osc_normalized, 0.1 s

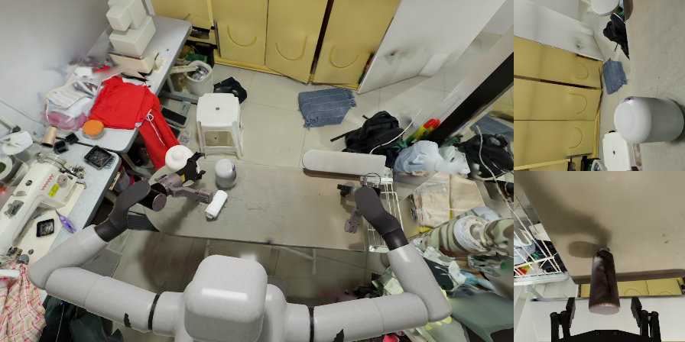R 488 -407 106, 49 -8 -87, 15 99 -1, 70. L 501 183 202, 76 -43 -49, -55 0 -84, 69. Camera 19 -47 1144, 45 2 -89, 7 -100 2

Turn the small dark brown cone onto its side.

[0.018, 0.000, -0.036, 0.000, 0.000, 0.000, -0.99, 0.000, 0.000, 0.000, 0.000, 0.000, 0.000, -0.99]
